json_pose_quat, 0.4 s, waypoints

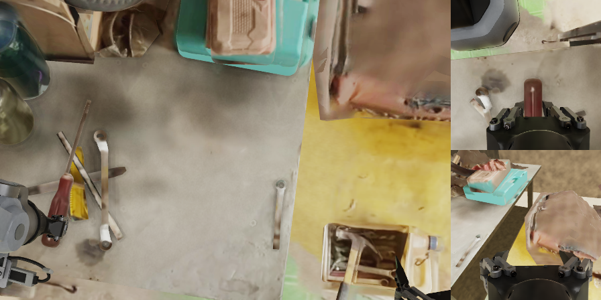R 303 -332 148, 79 20 -58, 25 -97 0, 90. L 303 285 26, 15 -2 -99, 12 99 0, 32. Camera 175 -32 1165, 25 3 -97, 11 -99 0
{"right": {"position": [0.303, -0.332, 0.148], "rotation": [0.056, -0.880, -0.113, -0.457], "gripper": 0.090}, "left": {"position": [0.303, 0.285, 0.026], "rotation": [0.073, 0.060, 0.995, -0.004], "gripper": 0.032}}

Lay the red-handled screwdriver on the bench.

{"left": {"position": [0.299, 0.286, 0.088], "rotation": [-0.001, 0.060, 0.998, -0.001], "gripper": 0.000}}
